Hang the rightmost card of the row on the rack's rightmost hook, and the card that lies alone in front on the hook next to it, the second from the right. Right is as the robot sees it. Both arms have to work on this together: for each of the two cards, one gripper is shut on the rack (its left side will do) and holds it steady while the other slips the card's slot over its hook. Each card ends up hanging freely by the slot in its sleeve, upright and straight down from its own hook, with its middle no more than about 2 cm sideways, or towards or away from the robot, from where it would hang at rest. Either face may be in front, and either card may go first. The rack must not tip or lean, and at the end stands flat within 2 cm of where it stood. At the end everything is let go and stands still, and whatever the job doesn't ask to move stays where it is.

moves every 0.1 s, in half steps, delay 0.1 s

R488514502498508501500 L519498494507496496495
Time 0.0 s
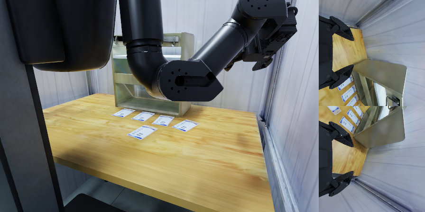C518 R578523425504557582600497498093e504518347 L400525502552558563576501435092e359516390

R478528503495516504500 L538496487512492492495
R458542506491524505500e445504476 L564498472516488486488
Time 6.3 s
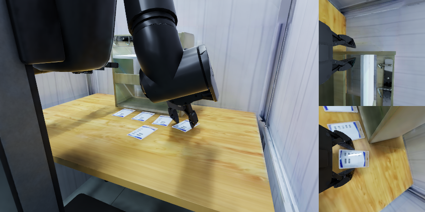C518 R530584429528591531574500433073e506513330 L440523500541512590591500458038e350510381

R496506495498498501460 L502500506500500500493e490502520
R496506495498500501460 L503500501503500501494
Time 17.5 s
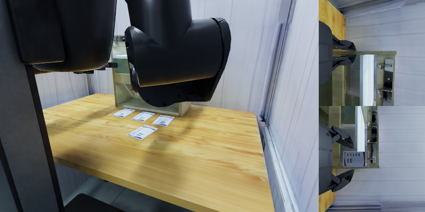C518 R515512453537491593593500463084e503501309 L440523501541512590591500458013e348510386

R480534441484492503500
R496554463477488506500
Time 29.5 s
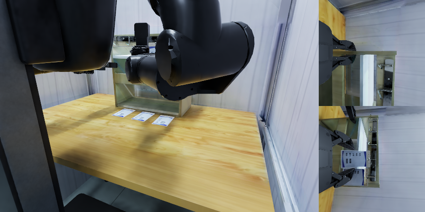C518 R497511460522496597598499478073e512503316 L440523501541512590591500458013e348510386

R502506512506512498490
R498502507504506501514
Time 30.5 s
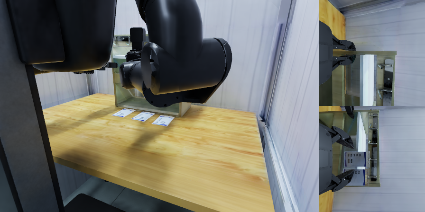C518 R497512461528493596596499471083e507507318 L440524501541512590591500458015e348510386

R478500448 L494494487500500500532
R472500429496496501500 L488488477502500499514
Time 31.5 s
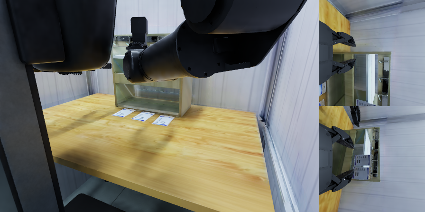C518 R493512442514503599599499486083e521487303 L433523486541513590591501458049e339499375

L499492503
L501492502
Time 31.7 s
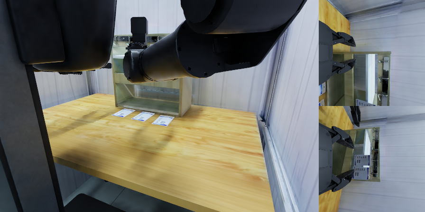C518 R493512442514503599599499486083e521487303 L433522486541512590591501458049e339499375

L501494502
hold
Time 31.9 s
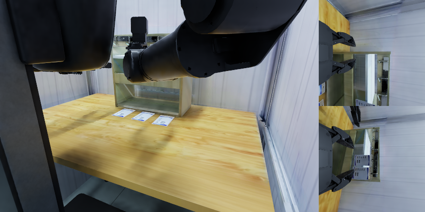C518 R493512442514503599599499486083e521487303 L433522486541512590591501458049e339499375

hold
hold
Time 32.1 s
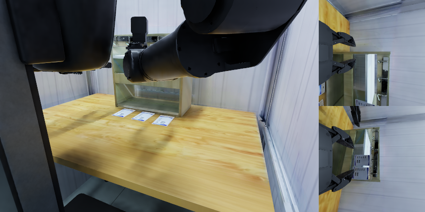C518 R493512442514503599599499486083e521487303 L433522486541512590591501458049e339499375

hold
hold
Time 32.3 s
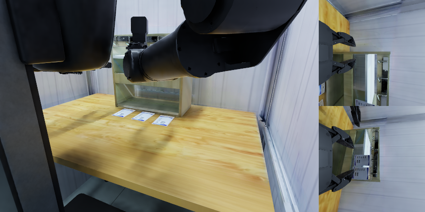C518 R493512442514503599599499486083e521487303 L433522486541512590591501458049e339499375

hold
hold
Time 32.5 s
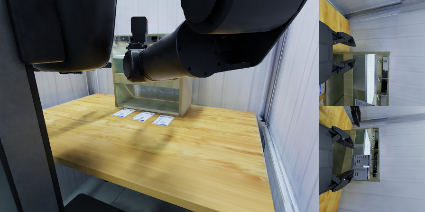C518 R493512442514503599599499486083e521487303 L433522486541512590591501458049e339499375

hold
hold
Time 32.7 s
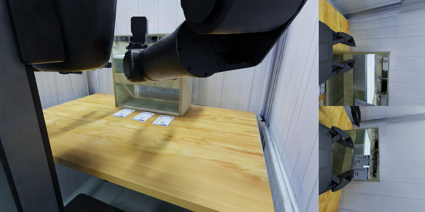C518 R493512442514503599599499486083e521487303 L433522486541512590591501458049e339499375

hold
hold
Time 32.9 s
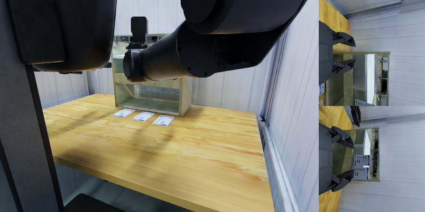C518 R493512442514503599599499486083e521487303 L433522486541512590591501458049e339500375

hold
hold
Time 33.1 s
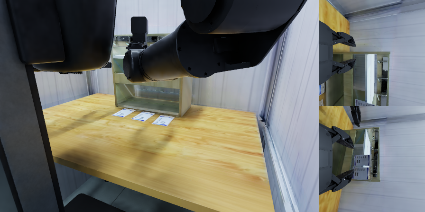C518 R493512442514503599599499486083e521487303 L433522486541512590591501458049e339500375

done
